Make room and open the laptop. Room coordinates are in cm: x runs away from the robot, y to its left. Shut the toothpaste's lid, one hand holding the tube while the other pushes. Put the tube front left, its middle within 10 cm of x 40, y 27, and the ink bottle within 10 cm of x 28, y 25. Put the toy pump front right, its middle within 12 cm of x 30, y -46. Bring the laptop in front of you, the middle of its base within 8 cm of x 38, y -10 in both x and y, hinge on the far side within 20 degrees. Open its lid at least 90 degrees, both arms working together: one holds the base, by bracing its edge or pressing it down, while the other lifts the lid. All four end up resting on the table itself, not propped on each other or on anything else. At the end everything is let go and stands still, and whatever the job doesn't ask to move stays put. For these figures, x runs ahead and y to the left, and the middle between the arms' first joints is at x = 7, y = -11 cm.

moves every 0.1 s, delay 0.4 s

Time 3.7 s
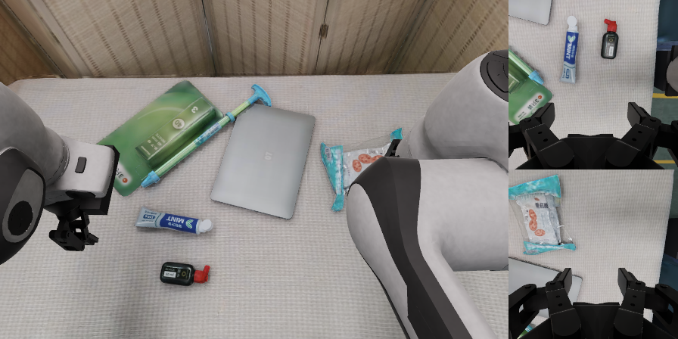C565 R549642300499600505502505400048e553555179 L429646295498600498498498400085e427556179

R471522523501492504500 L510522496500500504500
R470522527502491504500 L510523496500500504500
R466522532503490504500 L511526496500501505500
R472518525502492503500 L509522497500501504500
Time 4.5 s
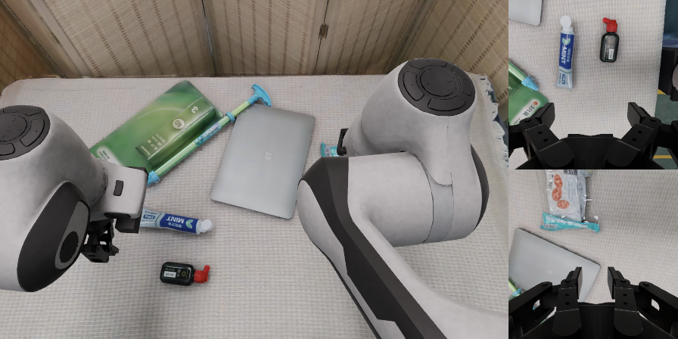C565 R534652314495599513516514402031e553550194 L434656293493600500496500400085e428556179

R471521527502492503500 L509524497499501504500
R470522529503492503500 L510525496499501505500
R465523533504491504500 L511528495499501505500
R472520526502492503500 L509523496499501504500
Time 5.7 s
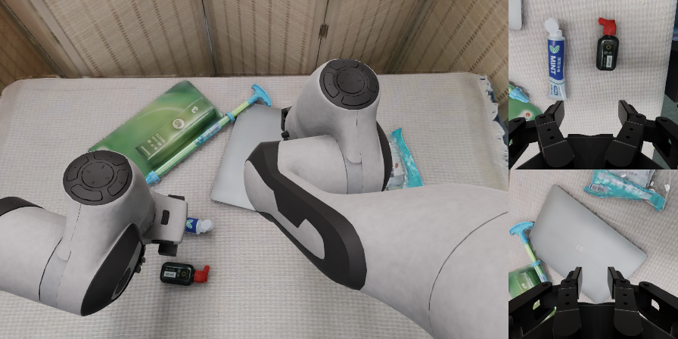C565 R512666336487596524535527410031e548549223 L441670289483598502493501400064e430554184

R471523528503493502500 L510525493499501504500
R470524530503492502500 L511525493499501503500
R466525534505491503500 L512528491499501504500
R472521527503493503500 L510523492499500503500
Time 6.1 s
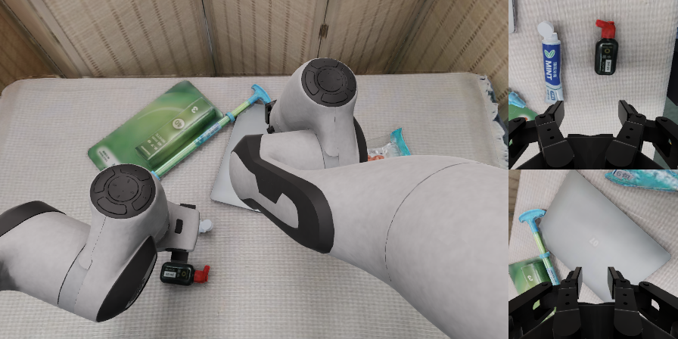C565 R504670343483595526540531414031e545551233 L443675288479598503492501400064e432553187

R471524527503493503500 L510524491499500503500
R471526529504492502500 L510525491499501504500
R468527533505491502500 L511528491499501504500
R474523526504493502500 L509524492499501503500
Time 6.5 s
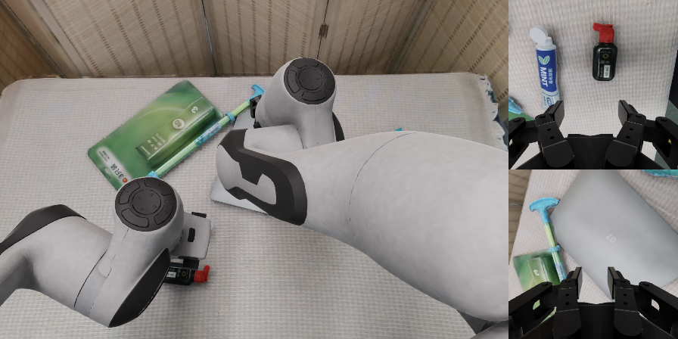C565 R497675350480594529546535418031e541555242 L446680286476597503491501400064e433552190

R474526527503494503500 L509525491498501503500
R473529528503493503500 L508525491499500503500
R471530530504493503500 L508526491499500503500
R477526526503494502500 L507523493
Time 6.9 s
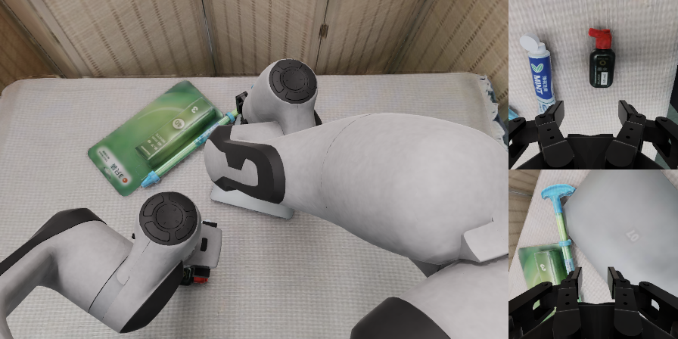C565 R489680357477592531551539423031e538559251 L448685284473596504490501401064e435551194

R480526524503495502500 L506522493498500502500
R483523521503496502500 L504520494
R484521518503496502500 L504519495499500502500
R485519516502496501500 L505517495
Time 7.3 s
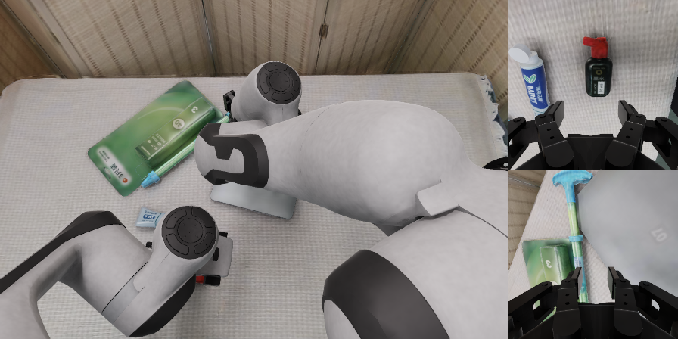C565 R483685362474591533555542427031e536564258 L451689283470595505489502401064e436550199

R487517514502497501500 L505516495
R489514513502497501500 L504514496
R490513511502497501500 L503513496498499501500
R490513510502497501500 L503512497
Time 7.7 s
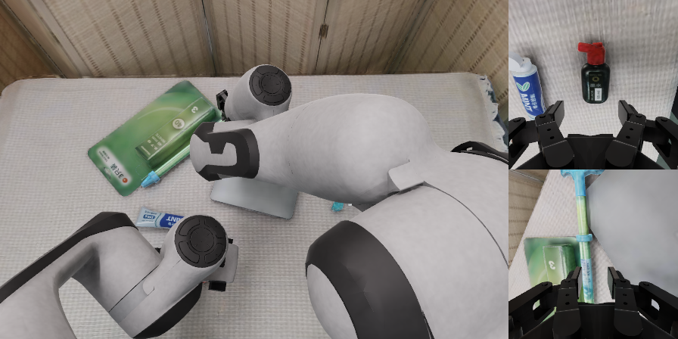C565 R477691368471590534557544431031e534571265 L452693281468595505488502401064e438550203

R491513509502497501500 L504512497
R491513510502497500500 L505512497
R493511508501497500500 L505511498
R495509507 L504510499
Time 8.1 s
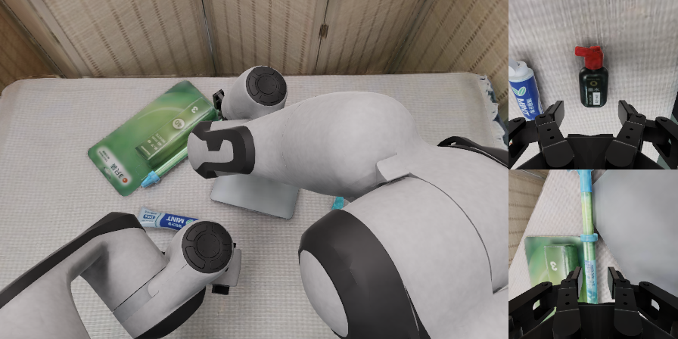C565 R475694370470589534557545432031e533574268 L453695280467594506487502401064e439550206

R496508505 L504508499
R496507504 L503508500
R497507503 L503507500
R497507503 L503507499
